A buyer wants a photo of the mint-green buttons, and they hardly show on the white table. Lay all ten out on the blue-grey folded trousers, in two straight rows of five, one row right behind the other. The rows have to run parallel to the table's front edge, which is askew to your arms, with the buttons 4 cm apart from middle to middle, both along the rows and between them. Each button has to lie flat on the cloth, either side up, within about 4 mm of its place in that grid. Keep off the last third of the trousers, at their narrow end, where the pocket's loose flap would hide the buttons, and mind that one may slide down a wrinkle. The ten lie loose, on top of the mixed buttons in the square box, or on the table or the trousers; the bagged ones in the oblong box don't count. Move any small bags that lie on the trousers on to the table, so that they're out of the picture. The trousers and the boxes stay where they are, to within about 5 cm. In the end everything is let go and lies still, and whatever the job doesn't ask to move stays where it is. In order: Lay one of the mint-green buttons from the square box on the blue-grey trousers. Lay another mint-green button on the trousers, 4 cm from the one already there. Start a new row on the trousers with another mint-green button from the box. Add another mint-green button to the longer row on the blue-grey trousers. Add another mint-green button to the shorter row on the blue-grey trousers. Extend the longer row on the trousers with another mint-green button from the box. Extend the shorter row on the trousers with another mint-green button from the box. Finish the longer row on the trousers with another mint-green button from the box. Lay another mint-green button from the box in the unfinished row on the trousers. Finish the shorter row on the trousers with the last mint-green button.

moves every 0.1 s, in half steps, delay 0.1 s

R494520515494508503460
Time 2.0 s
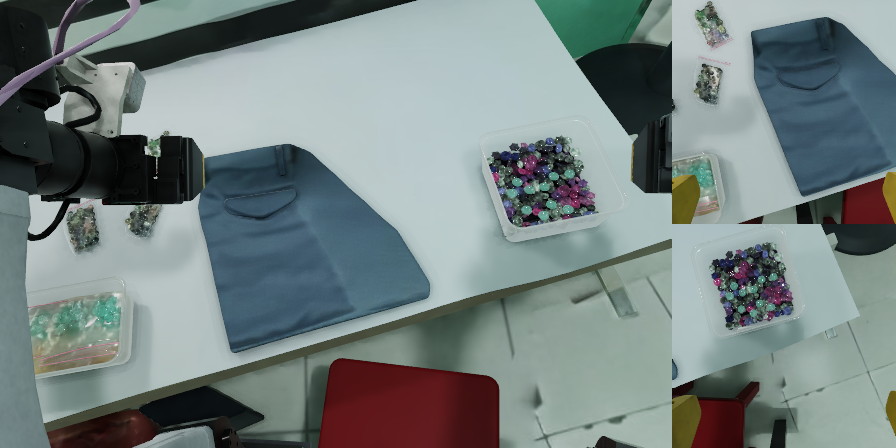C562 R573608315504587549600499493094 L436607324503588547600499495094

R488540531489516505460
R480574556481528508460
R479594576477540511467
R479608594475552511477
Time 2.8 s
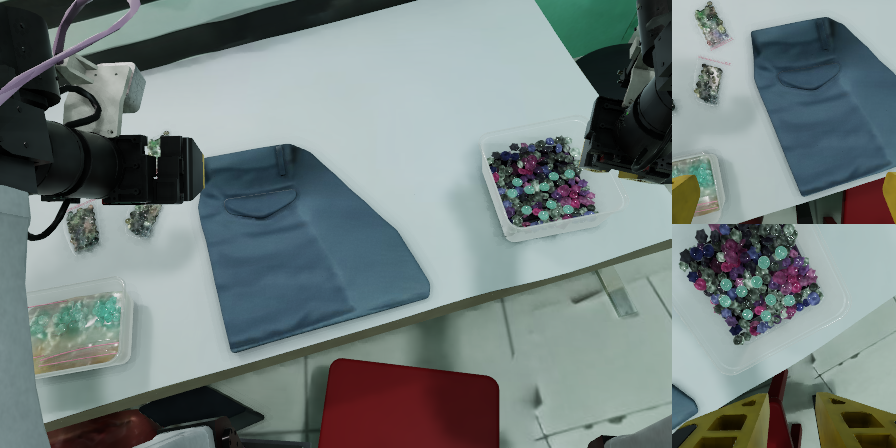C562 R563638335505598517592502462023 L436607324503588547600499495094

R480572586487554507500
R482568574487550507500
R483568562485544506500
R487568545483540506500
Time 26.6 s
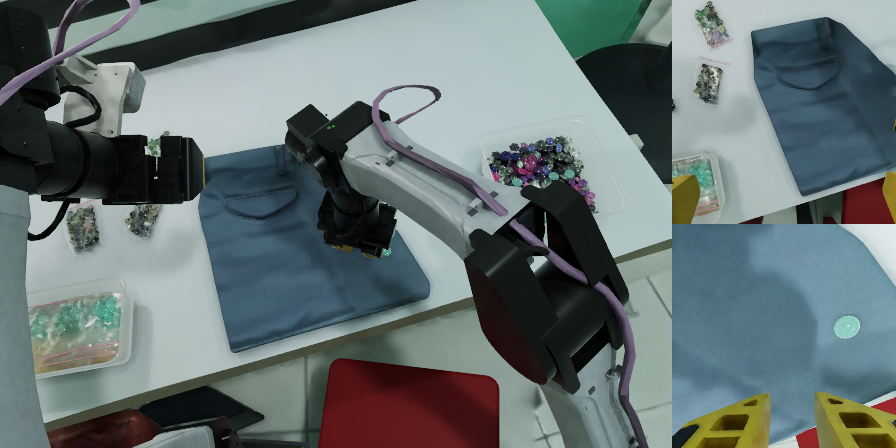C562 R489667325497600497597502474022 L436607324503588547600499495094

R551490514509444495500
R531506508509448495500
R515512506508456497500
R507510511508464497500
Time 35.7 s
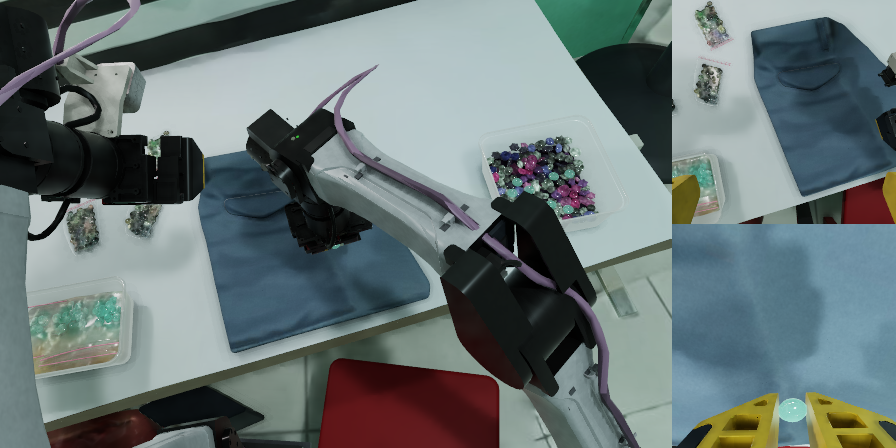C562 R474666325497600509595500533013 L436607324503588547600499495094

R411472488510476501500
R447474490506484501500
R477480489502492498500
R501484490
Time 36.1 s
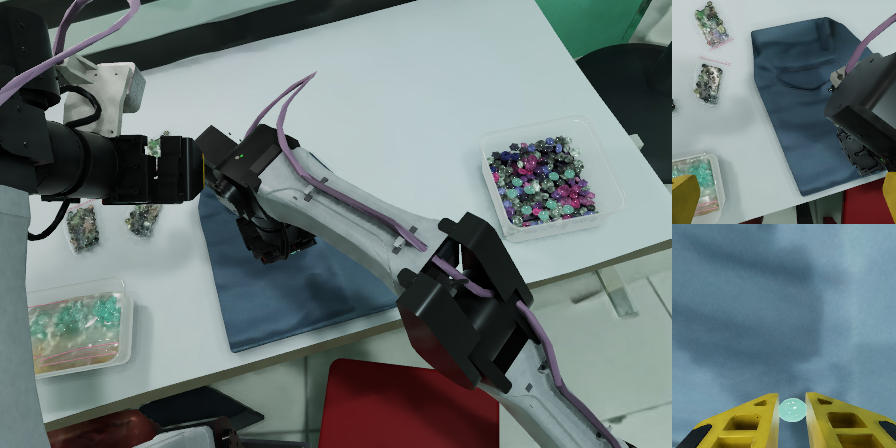C562 R462664324494599512591500542013 L436607324503588547600499495094

R504482496
R500482500
R498482500
R498482500
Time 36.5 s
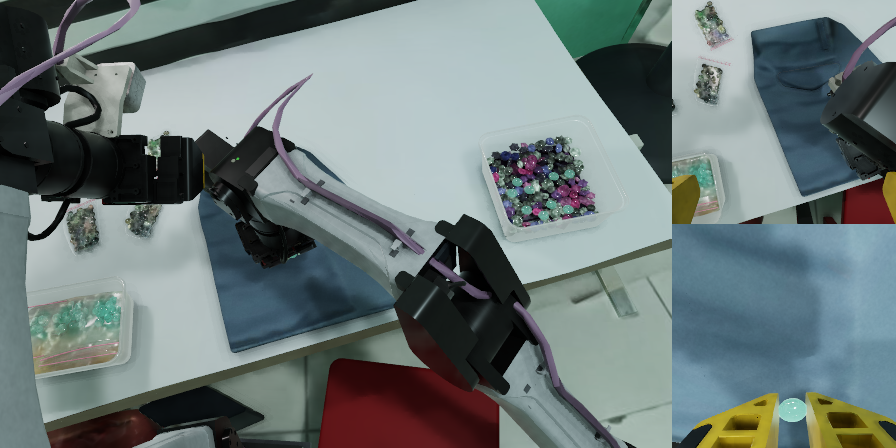C562 R463664324496599511591499542013 L436607324503588547600499495094

R498482500
R498482500
R498482500
R498482500
R498482500
R498482500
R498482500
R498482500
R498482500
R498482500
R498484500
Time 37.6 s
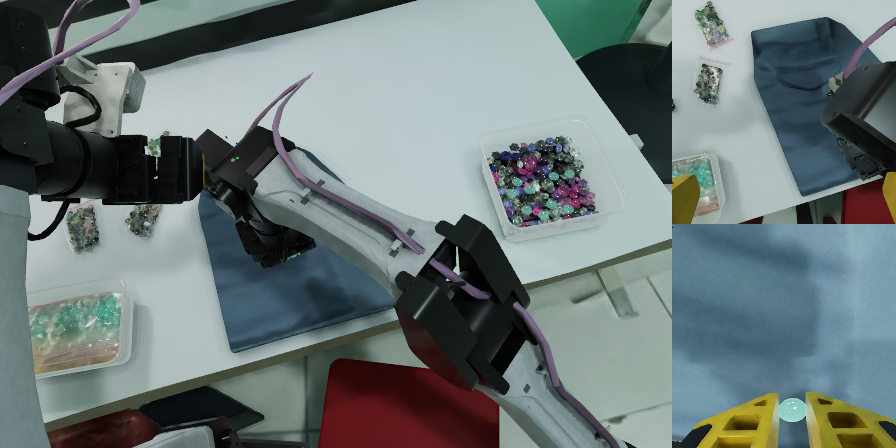C562 R463664324496599512591499542013 L436607324503588547600499495094

R498488500
R498494500
R498494500
R498494500
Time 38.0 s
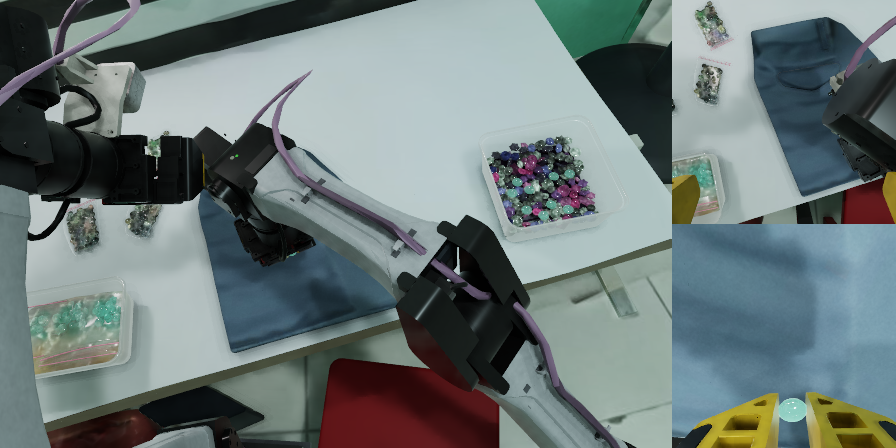C562 R463663324496599512591499542013 L436607324503588547600499495094

R498496500
R498496500
R498496500
R498498500
R500500500
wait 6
L465500490500486500500
L432500480500470500500
R488506499502496500500 L403500471500458500500
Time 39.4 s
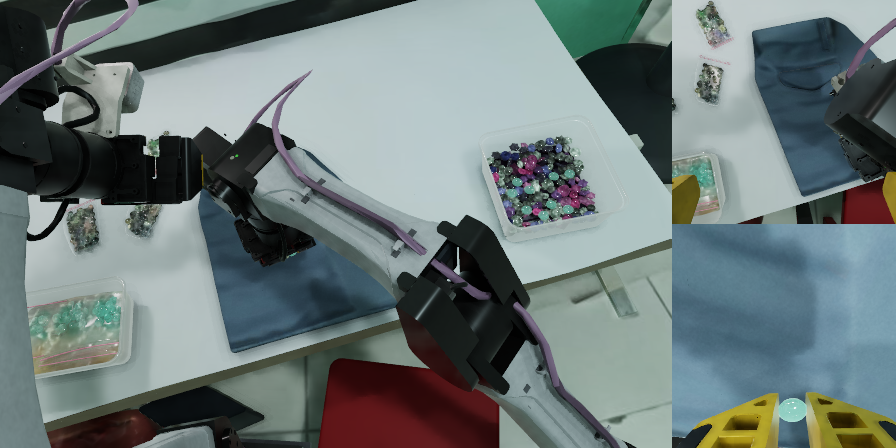C562 R463663324496599512591499542013 L432607323500588547600499501094

R476512497504492502500 L397500464500456500500
R466520496506488503500 L400500461500456500500
R458528493506486503500 L402500461500458500500
R455536491506484501500 L439500473500472500500
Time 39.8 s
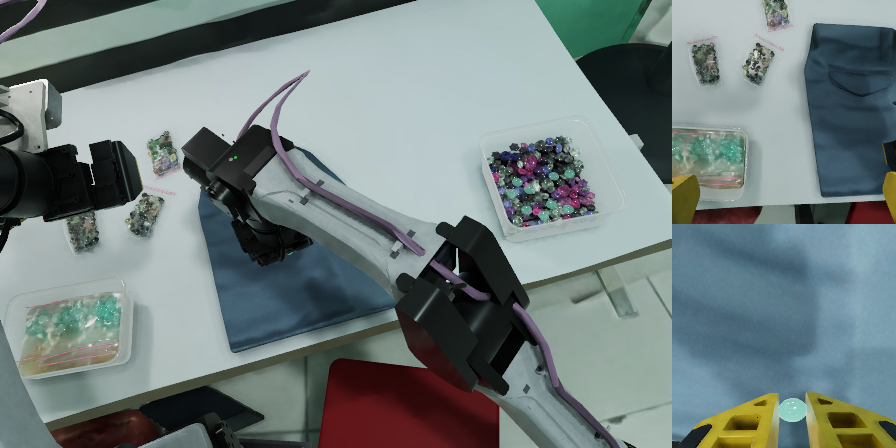C562 R461663324493599514589499546013 L414607318488588546596499527094

R455540491504484500500 L471500487500488500500
R468530496504490500500 L494500497
R480516502502494502500
R485504504
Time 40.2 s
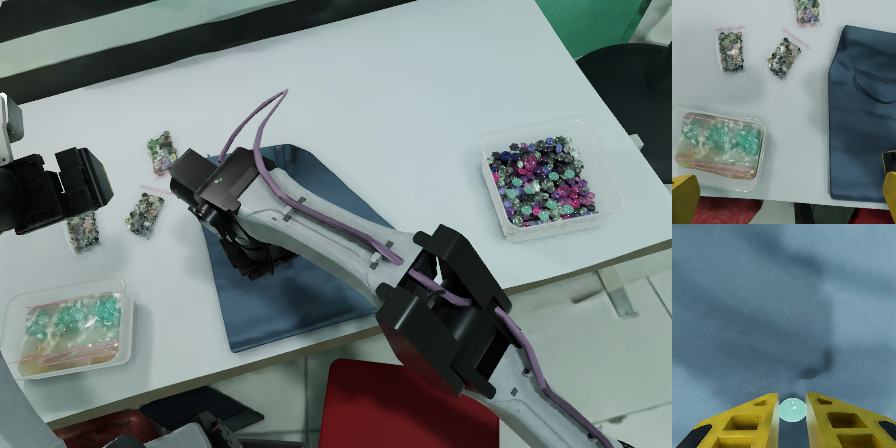C562 R457668322493599515586498551013 L410607316485588545595499532094

R490502503
R490502503
R492502503
R492502501
R492504501
R492502501
R492504501
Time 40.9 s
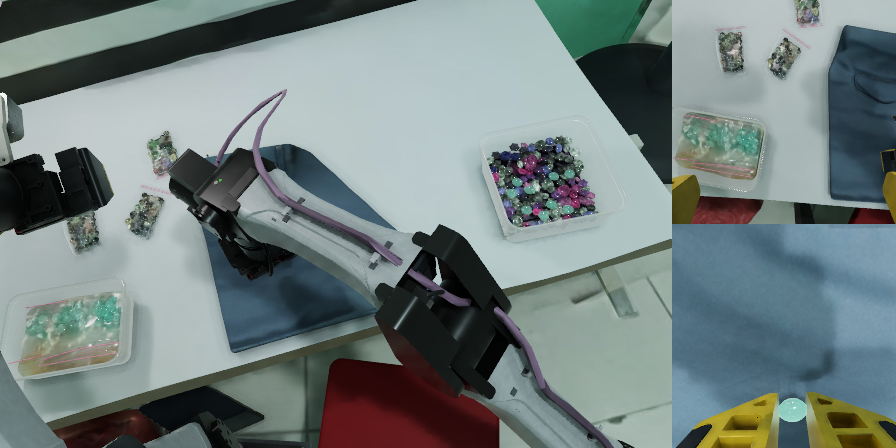C562 R456668323492599515586499551013 L410607316485588545595499532094

R492504501
R492504501
R492504501
R492504501
R492504501
R492504501
R494502501
R494502499
R496500498
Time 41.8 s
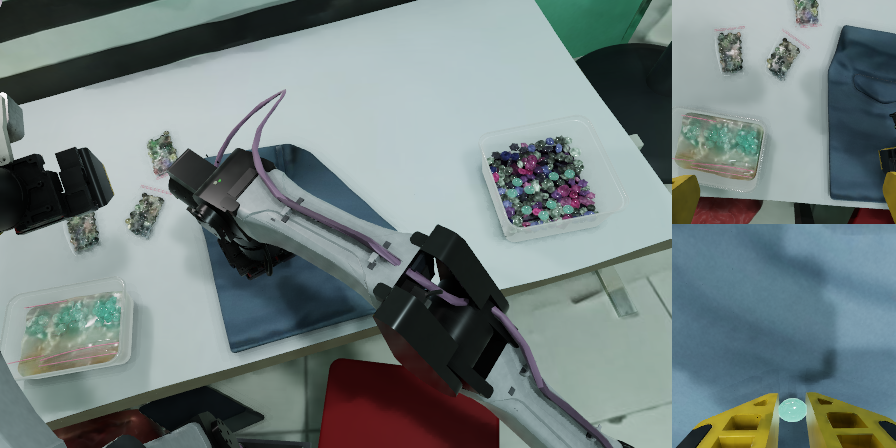C562 R456669323492599515586499551013 L410607316486588545595499532094

R496500498
hold
R496500500
R496500500
R496500500
R496498498
R496506498
R498512498
R498518498
R501524494
R505528492
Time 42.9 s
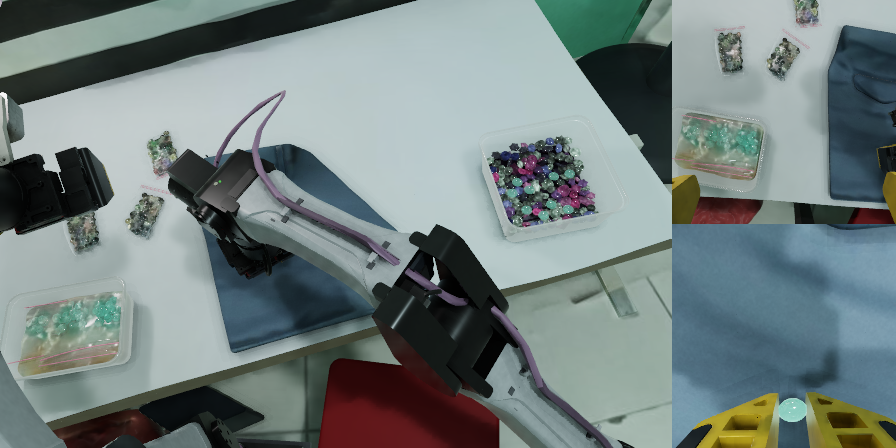C562 R455670323491598516586499551013 L410607316486588545595499532094

R503526494
R503516494
R500508496
R503506494
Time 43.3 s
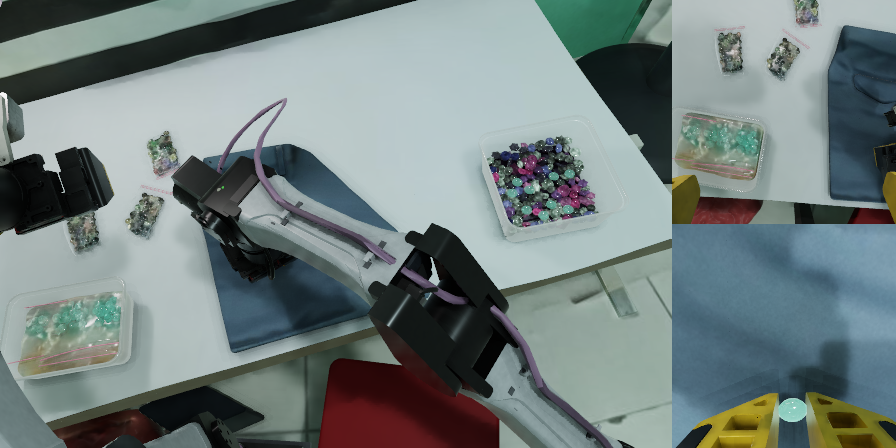C562 R455672323492598516586499551013 L410607316486588545595499532094

R505506492
R505506492
R505506492
R505506492
R505506492
R505506492
R505506492
R505506492
R505506492
R505504492
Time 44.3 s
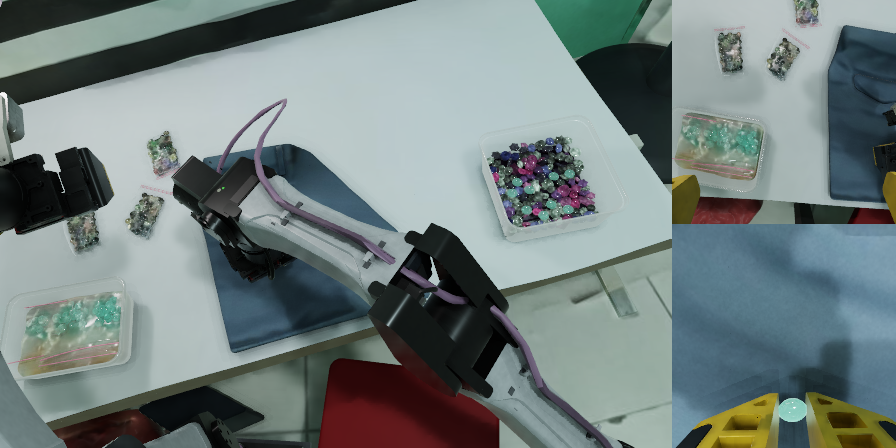C562 R455673323492598516586499551013 L410607316486588545595499532094

R503500494
R500498496
R500496496
R500496496
R500496498
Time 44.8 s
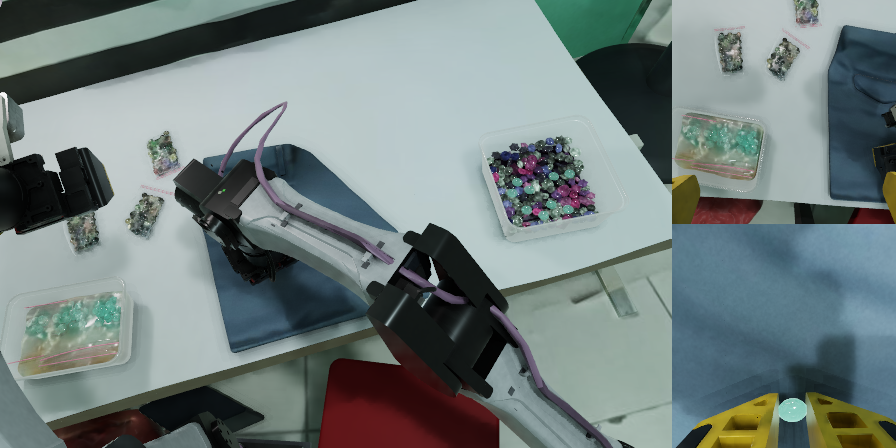C562 R455674323492599515586499552013 L410607316486588545595499532094

R500494498
R500494498
R500494498
R500494498
R500494498
R500494498
R500494498
R500494500
R500492500
R500492500
R498492500502500500514
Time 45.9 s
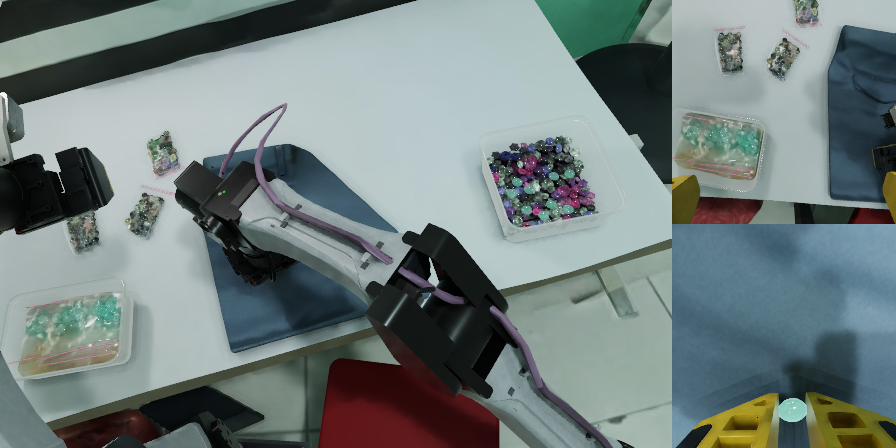C562 R456675322493599515586498552013 L410607316486588545595499532094

R498490502502500502510
R498490502502500502505
R498490502
R500490504
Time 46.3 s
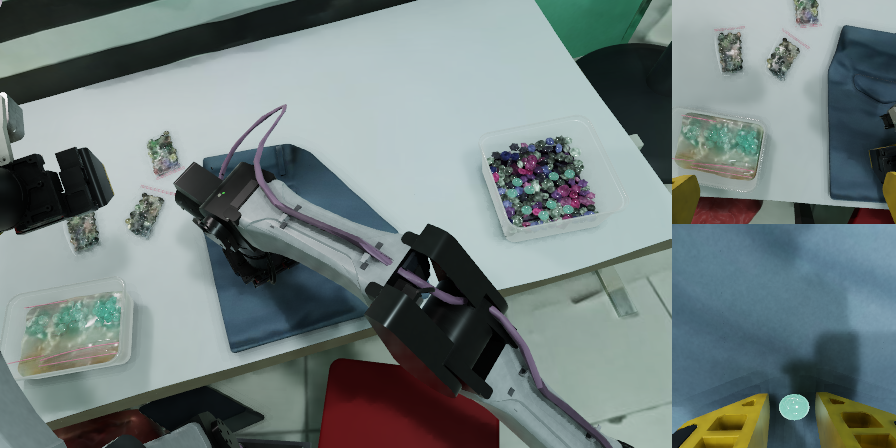C562 R456675322493599515586498552023 L410607316486588545595499532094

R500490504
R500490504
R500456504
R500422502
R529406511500496500500
R562412517498492498500
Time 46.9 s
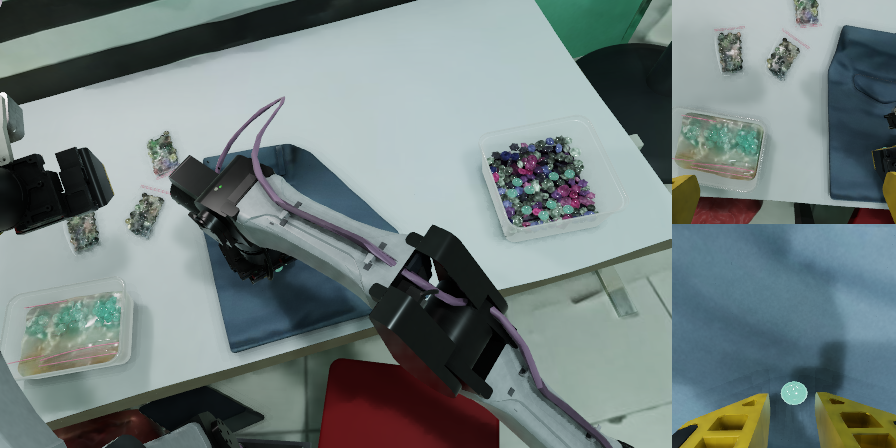C562 R454667323490598517585500552023 L410607316486588545595499532094

R620444522493488491500
R659454536491486491500
R674456546492484495500
R665454551496480500500
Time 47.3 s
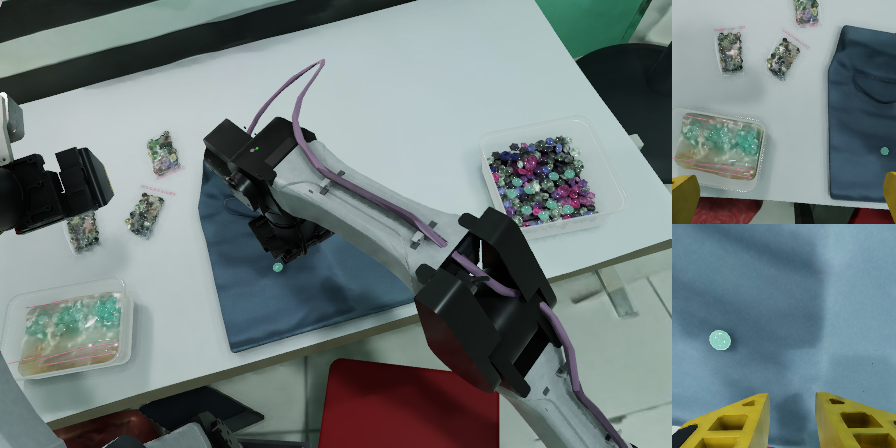C562 R477661327497599511583497555023 L410607316486588545595499532094

R654458545498474500500
R646462543498470502500
R648466541496470500500
R653468537494470499500
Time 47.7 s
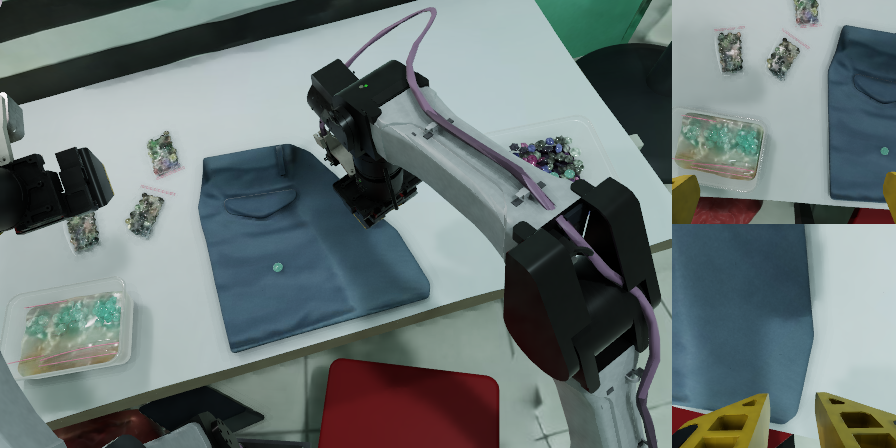C562 R503656336497600509579497561023 L410607316486588545595499532094

R655468533492470497500
R656468526490470497500
R647470520490470497500
R636468523494470499500
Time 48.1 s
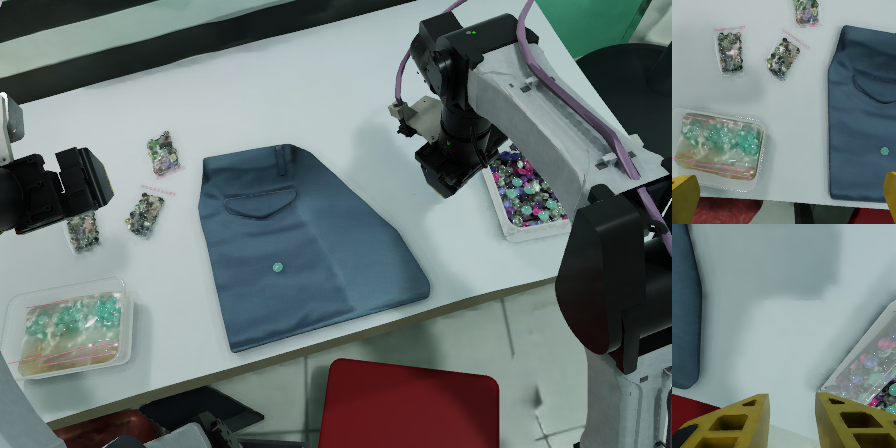C562 R529654344499600506573497568023 L410607316486588545595499532094

R622476524494472499500
R612488523492472499500
R591516516488474499500
R574542508486478498500
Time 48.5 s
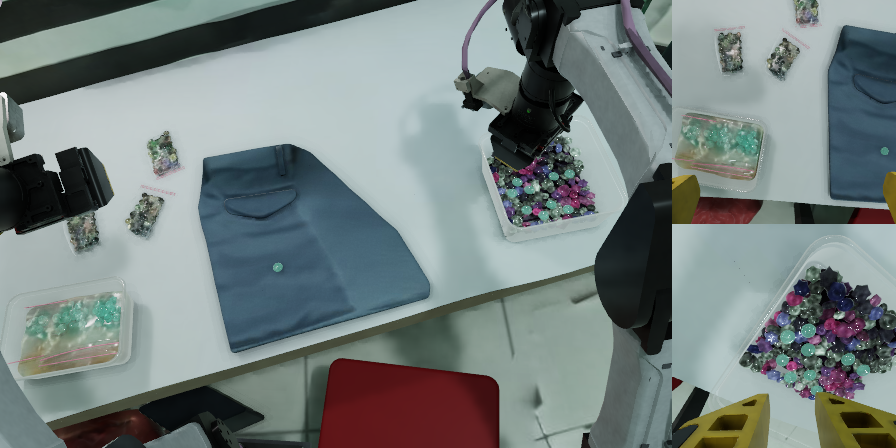C562 R549649350499600507567495574023 L410607316486588545595499532094

R539564496486482498500
R515574494488484499500
R499578494490490501500
R494572501496494502500
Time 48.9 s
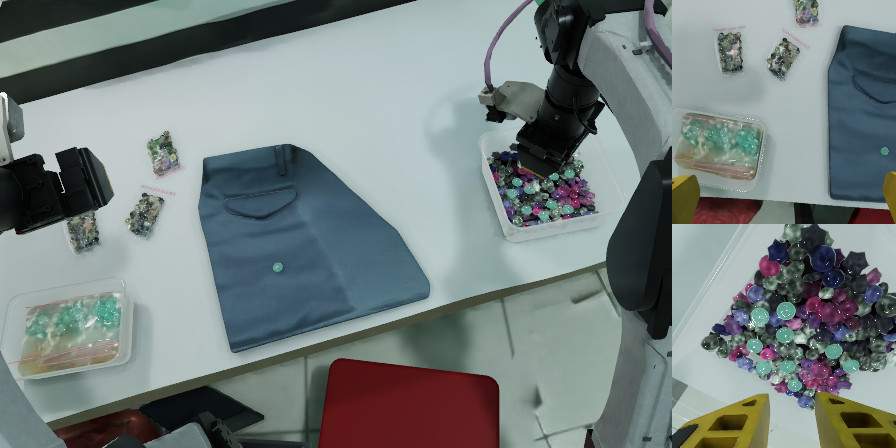C562 R555657348500600501562499578023 L410607316486588545595499532094

R493560505
R493552505
R495534506
R498524504
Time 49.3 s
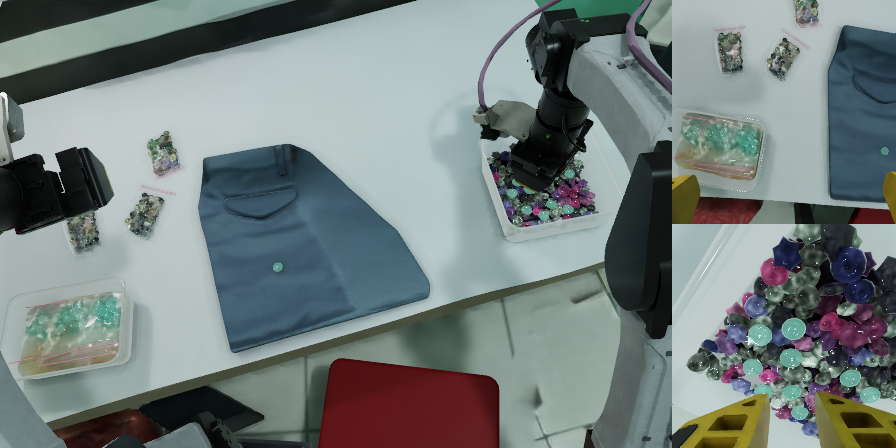C562 R554665348500600502561499579023 L410607316486588545595499532094

R498518500
R498516498
R499516494494498501500
R499516494494498501500
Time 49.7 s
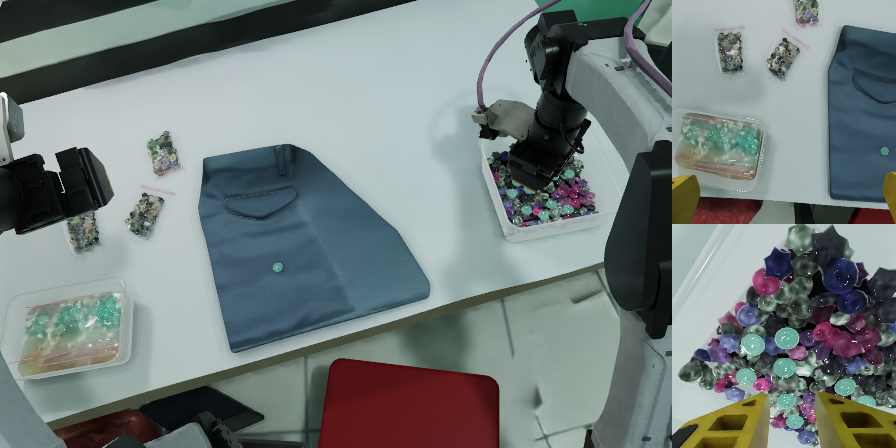C562 R554665349500600503561498579023 L410607316486588545595499532094

R499514494492498501500
R499514492492500501500
R499514492492500501500
R499514494494500501500
R499514494494500501500
R499514492492500501500
R499514492492500501500
R499514492492500501500
R499514492492500501500
R499514492492500501500
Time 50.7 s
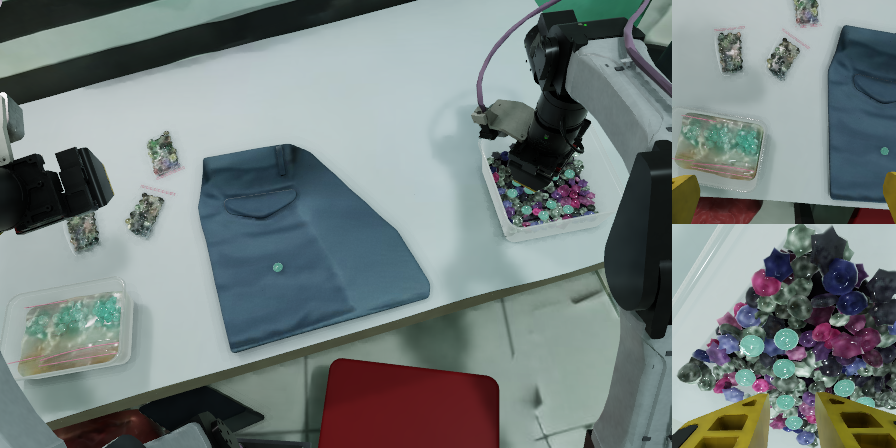C562 R554666349500600503560498580023 L410607316486588545595499532094

R499512494
R498506496
hold
R498494500
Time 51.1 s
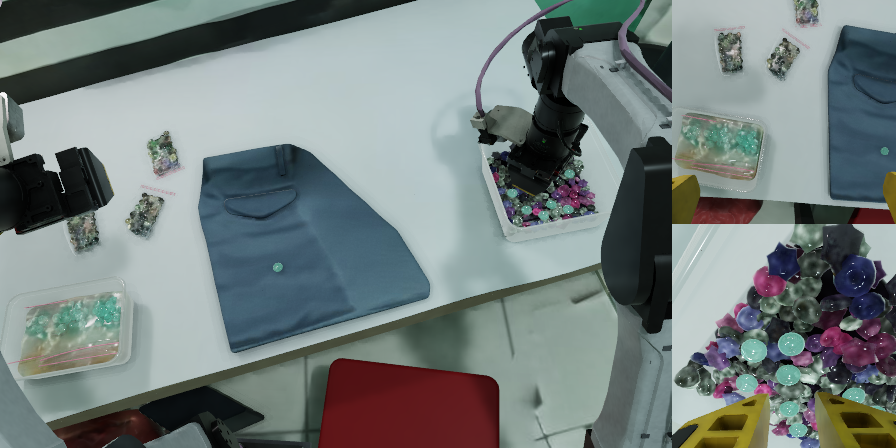C562 R554668349500600500560500580023 L410607316486588545595499532094

R498494502
R498494502
R498494502
R498494502
R498494504
R498506502502500500506
R496514500502500500506
R496520500
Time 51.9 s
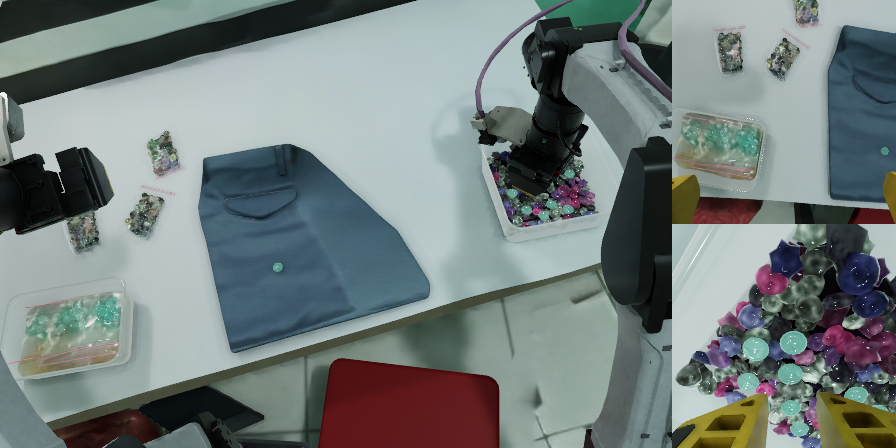C562 R554668348500600500560501580027 L410607316486588545595499532094

R496522498
R496520500
R498518502
R498518502
